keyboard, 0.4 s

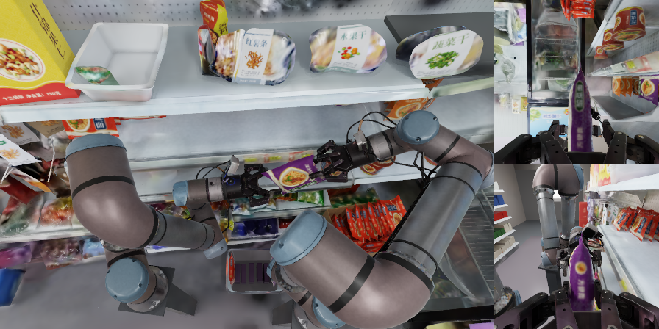R 212 690 411, -88 47 -12, -13 0 99, 38. L 114 742 397, 99 -5 13, -13 0 99, 65. Camera 2042, 2 85 52, 100 -3 0

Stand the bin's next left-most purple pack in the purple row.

R> x38 L> a2 r1 x65
